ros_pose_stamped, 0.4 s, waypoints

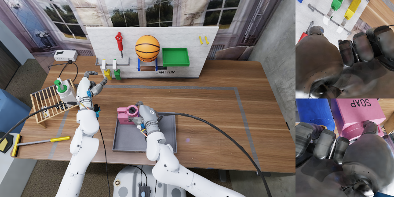R 521 87 105, 27 55 -79, -90 44 0, 55, tips -62 -128 237, -61 -198 238, -27 -138 139, -6 -140 136, 14 -147 129. L 653 245 230, 76 -42 -49, 49 87 0, 46, tips -64 128 239, -64 185 239, -27 136 142, -7 138 139, 12 145 130. Camera 152 3 853, 52 1 -85, 2 -100 -1
right_pose: {position: {x: 0.5214, y: 0.0868, z: 0.1053}, orientation: {x: -0.499, y: 0.804, z: 0.170, w: 0.274}}
right_gripper: {position: 0.0545}
right_thumb: {thumb_x: -0.0620, thumb_y: -0.1284, thumb_z: 0.2366}
right_index: {index_x: -0.0611, index_y: -0.1978, index_z: 0.2383}
right_middle: {middle_x: -0.0266, middle_y: -0.1383, middle_z: 0.1388}
right_ring: {ring_x: -0.0056, ring_y: -0.1401, ring_z: 0.1356}
right_little: {little_x: 0.0138, little_y: -0.1469, little_z: 0.1285}
left_pose: {position: {x: 0.6532, y: 0.2453, z: 0.2303}, orientation: {x: 0.217, y: 0.837, z: -0.126, w: 0.487}}
left_gripper: {position: 0.0464}
left_thumb: {thumb_x: -0.0642, thumb_y: 0.1276, thumb_z: 0.2386}
left_index: {index_x: -0.0637, index_y: 0.1850, index_z: 0.2393}
left_middle: {middle_x: -0.0275, middle_y: 0.1362, middle_z: 0.1425}
left_ring: {ring_x: -0.0066, ring_y: 0.1382, ring_z: 0.1386}
left_little: {little_x: 0.0125, little_y: 0.1450, little_z: 0.1304}

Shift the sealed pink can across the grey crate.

right_pose: {position: {x: 0.5207, y: 0.0875, z: 0.1385}, orientation: {x: -0.499, y: 0.804, z: 0.171, w: 0.275}}
right_gripper: {position: 0.0108}
left_pose: {position: {x: 0.6532, y: 0.2454, z: 0.2302}, orientation: {x: 0.218, y: 0.836, z: -0.126, w: 0.487}}
left_gripper: {position: 0.0495}
left_thumb: {thumb_x: -0.0639, thumb_y: 0.1283, thumb_z: 0.2385}
left_index: {index_x: -0.0633, index_y: 0.1841, index_z: 0.2392}
